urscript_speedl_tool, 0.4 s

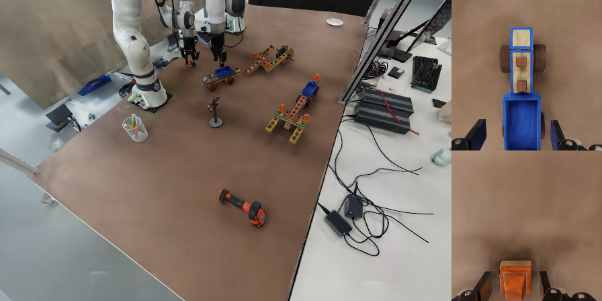R -263 748 1264, -7 98 -19, 94 0 -34, 53. L -50 611 1036, 0 100 2, -51 -2 86, 69. Camera 765, -1 83 56, 100 2 0

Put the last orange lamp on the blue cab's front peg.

speedl(in_tool([0.001, -0.001, -0.001, 0.00, 0.00, 0.00]), a=5) # right
rq_move(101) # right
speedl(in_tool([0.001, 0.002, 0.000, 0.00, 0.00, 0.00]), a=5) # left
rq_move(58) # left
